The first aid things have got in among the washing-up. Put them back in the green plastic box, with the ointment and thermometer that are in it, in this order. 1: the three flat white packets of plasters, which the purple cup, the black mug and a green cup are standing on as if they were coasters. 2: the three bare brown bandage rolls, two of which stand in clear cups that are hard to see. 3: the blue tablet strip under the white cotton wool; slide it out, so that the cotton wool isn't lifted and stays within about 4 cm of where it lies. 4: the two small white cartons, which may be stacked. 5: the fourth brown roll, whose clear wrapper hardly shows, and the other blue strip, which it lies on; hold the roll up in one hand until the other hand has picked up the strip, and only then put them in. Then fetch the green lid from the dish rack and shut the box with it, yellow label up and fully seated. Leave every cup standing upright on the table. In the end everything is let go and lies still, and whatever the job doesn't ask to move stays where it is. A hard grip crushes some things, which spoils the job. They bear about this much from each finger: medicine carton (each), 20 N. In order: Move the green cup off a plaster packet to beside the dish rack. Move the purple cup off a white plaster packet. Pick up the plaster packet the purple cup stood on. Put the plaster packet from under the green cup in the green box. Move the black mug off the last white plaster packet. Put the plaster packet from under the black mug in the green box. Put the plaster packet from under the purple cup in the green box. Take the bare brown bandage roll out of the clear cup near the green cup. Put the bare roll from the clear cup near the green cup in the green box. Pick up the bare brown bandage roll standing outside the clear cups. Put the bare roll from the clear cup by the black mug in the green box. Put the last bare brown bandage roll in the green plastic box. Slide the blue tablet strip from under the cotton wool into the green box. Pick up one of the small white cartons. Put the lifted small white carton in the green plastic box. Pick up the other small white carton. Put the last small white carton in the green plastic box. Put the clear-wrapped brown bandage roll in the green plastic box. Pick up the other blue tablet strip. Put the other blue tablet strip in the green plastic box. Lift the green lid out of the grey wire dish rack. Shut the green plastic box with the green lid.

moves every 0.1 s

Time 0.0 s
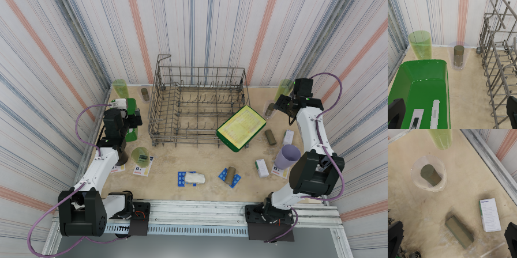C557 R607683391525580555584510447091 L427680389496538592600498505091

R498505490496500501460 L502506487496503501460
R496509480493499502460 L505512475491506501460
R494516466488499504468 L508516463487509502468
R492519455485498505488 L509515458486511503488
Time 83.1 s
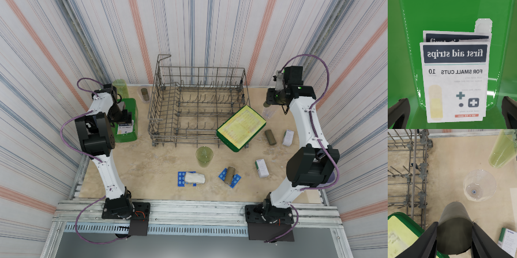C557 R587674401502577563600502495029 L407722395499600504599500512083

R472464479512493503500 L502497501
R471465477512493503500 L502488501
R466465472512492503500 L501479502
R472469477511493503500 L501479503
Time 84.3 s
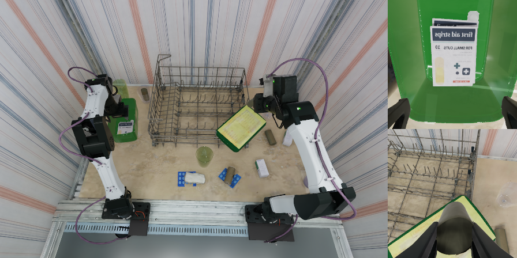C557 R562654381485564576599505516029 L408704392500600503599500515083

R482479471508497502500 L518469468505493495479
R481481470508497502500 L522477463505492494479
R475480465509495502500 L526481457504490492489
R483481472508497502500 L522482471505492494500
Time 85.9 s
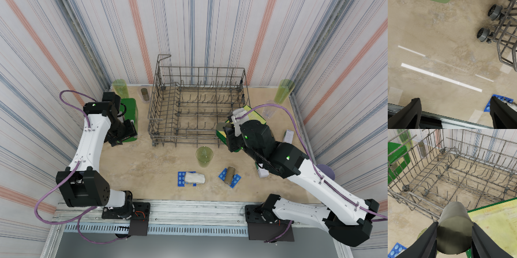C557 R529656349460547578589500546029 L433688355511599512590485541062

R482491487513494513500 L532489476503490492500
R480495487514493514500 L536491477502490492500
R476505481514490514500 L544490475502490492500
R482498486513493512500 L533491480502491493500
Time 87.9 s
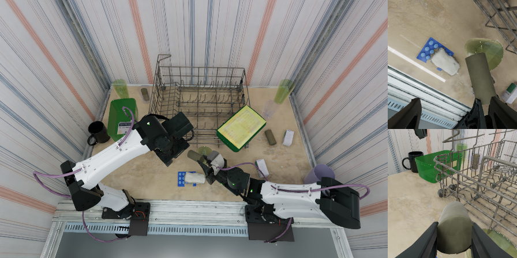C557 R506692335428516567568498573029 L486678333519596518573473563062

R498482493504496508500 L522490506505491493500
R499483493504496507500 L516495508505492493500
R499484493504496507500 L514499508505493494500
R499484493504497507500 L516502508505494494500
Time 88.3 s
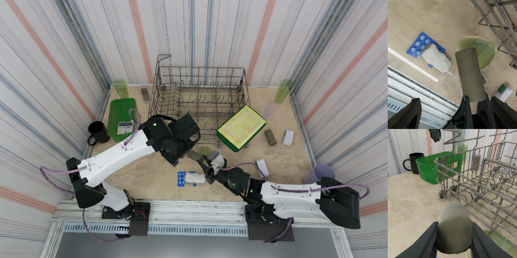C557 R506691335427515567568498574029 L491678334521596521568471567062

R499484494504497507500 L516505507504495495500
R499485494504497507500 L513506507504496495500
R499485494504497506500 L511507506504496496500
R499486494504497506500 L511507506503497496500
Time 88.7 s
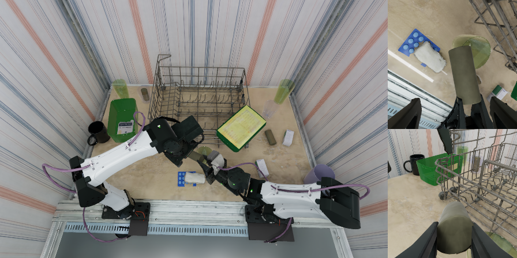C557 R506691334427515567568499574029 L494679335522595523565468569062

R499487493504497506500 L512507506503497496500
R499486493504497506500 L510506505503497497500
R499487493503497506500 L508505504503498497500
R499488494503497505500 L506502503503498497500
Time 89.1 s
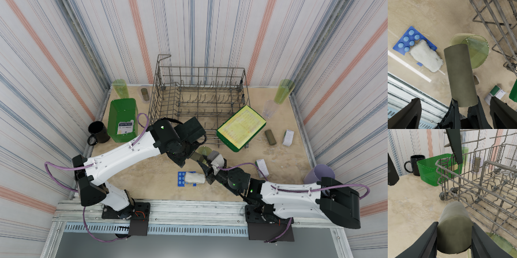C557 R506691334427514567567499574029 L496681335522595523564468570062

R499488494503497505500 L504502504503499498500
R499488494503497505500 L503501503503499498500
R499488494503497505500 L503501503503499498500
R499487494503497505500 L503501503503499498500
R500488494503497505500 L503501503502499498500
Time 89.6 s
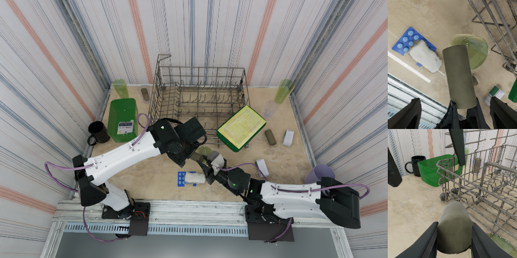C557 R506690334427513567567498574029 L496681335522594524564467570062

R501489496503498505500 L503501503502499498500
R501491496502498504500 L503501503502499498500
R501492496502498504500 L503501502502499497500
R501492497502498504500 L503501502502499497500
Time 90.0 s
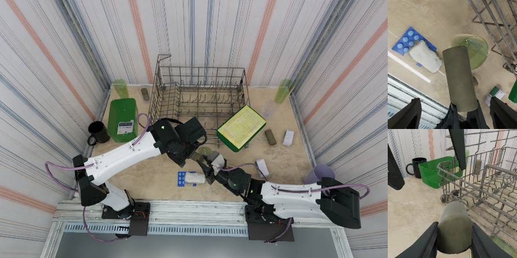C557 R506690334426512566567499575029 L496681335522595524564467570062

R501492497502498504500 L503501503502499497500
R501492497502498503500 L503501502502499497500
R501493497502499503500 L503501502502499498500
R501493497502499503500 L503501502502499498500
R501493498502499503500 L503501502502499498500
R501493498502499503500 L503501502502500498500
R502494498501499503500 L503501502502500498500
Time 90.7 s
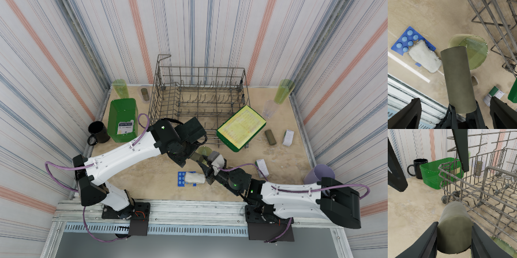C557 R505689334426511566566499575029 L496681335523594524563467570062

R502494498501499503500 L502500502502500498500
R502494498501499503500 L502500502502500498500
R502494498501499503500 L502501502
R502494498501499503500 L502501502
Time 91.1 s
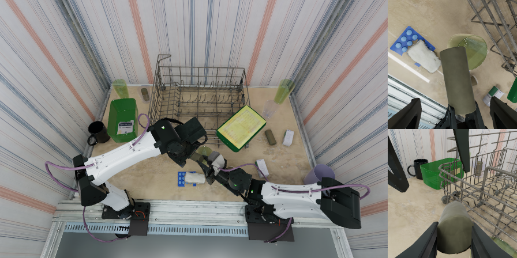C557 R506689333425511566566499575029 L496681336523594524563467570062

R501494498501499503500 L502500501
R500496499 L501500501
R500498499
L501500501
